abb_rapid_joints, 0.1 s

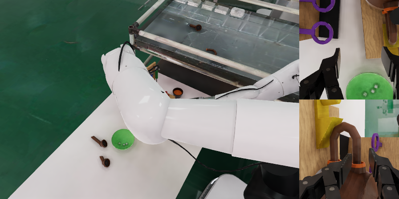R joints 36 -75 -65 78 -53 25 -88, 475 70 129, 76 48 -45, 47 7 88, 23. L joints -100 67 77 -47 94 70 -25, 530 126 179, 18 -28 -94, -98 -8 -16, 51. Camera 135 486 928, 40 -46 -79, -75 -66 0
T_ROB_R: MoveAbsJ [35.8,-74.9,-65.0,78.3,-53.0,24.8,-88.2], vmax, fine, tool0;
T_ROB_R: g_MoveTo 23.1;
T_ROB_L: MoveAbsJ [-99.8,67.2,76.8,-47.3,93.7,69.6,-24.8], vmax, fine, tool0;
T_ROB_L: g_MoveTo 51.2;

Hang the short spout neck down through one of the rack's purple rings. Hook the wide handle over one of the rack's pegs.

T_ROB_R: MoveAbsJ [33.9,-74.1,-63.8,79.3,-56.3,24.0,-87.0], vmax, fine, tool0;
T_ROB_R: g_MoveTo 24.4;
T_ROB_L: MoveAbsJ [-97.9,63.3,76.6,-49.2,93.6,68.0,-18.7], vmax, fine, tool0;
T_ROB_L: g_MoveTo 52.2;
